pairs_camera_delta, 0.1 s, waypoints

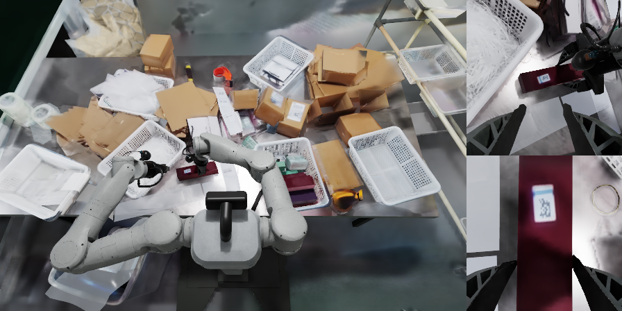R -190 74 1398, -21 49 84, -21 -87 45, 66. L -325 64 1196, 34 5 94, 94 -11 -33, 46. Camera 1326, -2 -46 -89

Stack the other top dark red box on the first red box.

R: position x=-1 y=-13 z=-23 rotation rx=+0.1 ry=-0.2 rz=+0.1 grip=+1 | L: position x=+1 y=+0 z=+0 rotation rx=+0.2 ry=-0.5 rz=+0.5 grip=+1
